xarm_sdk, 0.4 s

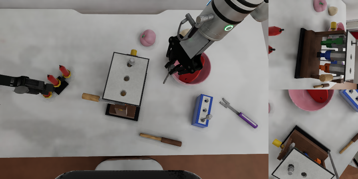R 330 -99 329, -17 30 -94, -87 -50 0, 12. L 305 226 228, -2 -84 -54, -1 -54 84, 39. Camera 149 3 782, 27 -3 -96, -1 -100 3
right.set_servo_cartesian([330.1, -99.2, 328.9, -179.8, 20.3, -60.1])
right.set_gripper_position(171)
left.set_servo_cartesian([304.6, 225.5, 228.5, 122.7, 0.1, -1.4])
left.set_gripper_position(568)

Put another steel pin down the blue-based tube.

right.set_servo_cartesian([349.6, 1.4, 330.2, -179.7, 20.3, -59.4])
right.set_gripper_position(0)
left.set_servo_cartesian([304.5, 225.5, 228.3, 122.7, 0.2, -1.4])
left.set_gripper_position(555)
